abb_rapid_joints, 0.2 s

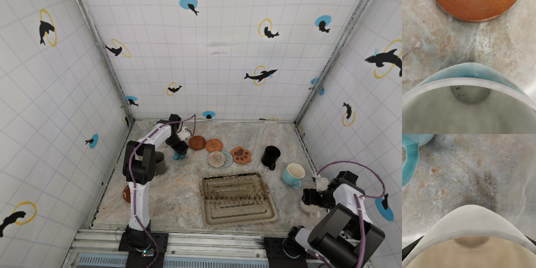R joints -43 71 40 -47 -8 -34, 181 -443 65, 24 -4 -97, -16 -99 0, 79. L joints -12 124 100 -54 6 30, 454 200 66, 19 -15 -97, -65 -76 -1, 79. Camera -124 46 864, 66 3 -75, 4 -100 -1
T_ROB_R: MoveAbsJ [-42.6,71.5,40.4,-47.2,-8.0,-33.6], vmax, fine, tool0;
T_ROB_R: g_MoveTo 79.3;
T_ROB_L: MoveAbsJ [-12.2,123.8,100.2,-54.4,6.4,29.8], vmax, fine, tool0;
T_ROB_L: g_MoveTo 78.7;

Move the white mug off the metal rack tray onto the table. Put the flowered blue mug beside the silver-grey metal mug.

T_ROB_R: MoveAbsJ [-42.6,71.5,40.4,-47.2,-8.1,-33.6], vmax, fine, tool0;
T_ROB_R: g_MoveTo 95.8;
T_ROB_L: MoveAbsJ [-12.3,123.9,100.4,-55.4,6.9,29.6], vmax, fine, tool0;
T_ROB_L: g_MoveTo 95.8;
